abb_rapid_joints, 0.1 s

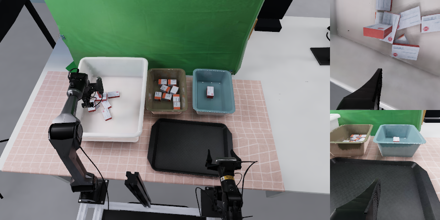R joints 1 -2 1 4 22 -4, 172 -286 139, 95 5 -31, 6 -100 1, 100. L joints 6 108 -94 11 67 75, 422 389 151, 21 21 -95, -91 -30 -27, 92. Camera -142 -46 1029, 51 3 -86, 6 -100 1
T_ROB_R: MoveAbsJ [1.2,-2.1,1.3,4.4,22.3,-4.2], vmax, fine, tool0;
T_ROB_R: g_MoveTo 99.8;
T_ROB_L: MoveAbsJ [6.3,107.8,-93.9,10.9,66.5,74.5], vmax, fine, tool0;
T_ROB_L: g_MoveTo 92.0;

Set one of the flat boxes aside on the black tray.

T_ROB_L: MoveAbsJ [7.1,112.2,-94.0,10.6,65.0,75.2], vmax, fine, tool0;
T_ROB_L: g_MoveTo 92.7;
